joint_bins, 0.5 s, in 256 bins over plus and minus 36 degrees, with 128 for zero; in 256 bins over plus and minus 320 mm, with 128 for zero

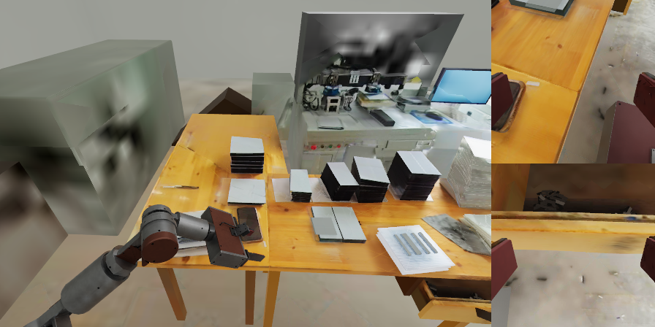R joints 102 -84 -15 -103 27 99 -67, 348 -704 -10, 62 -1 -78, -2 -100 1, 84. L joints -113 -90 145 -110 -28 72 7, 473 -22 126, 24 -73 -64, -95 -31 0, 83. Torso joints 28. Base. Camera 55 0 710, 82 0 -58, 1 -100 0

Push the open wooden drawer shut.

125 102 147 159 136 79 90 255 128 128 128 128 128 128 128 254 128 128 128 128
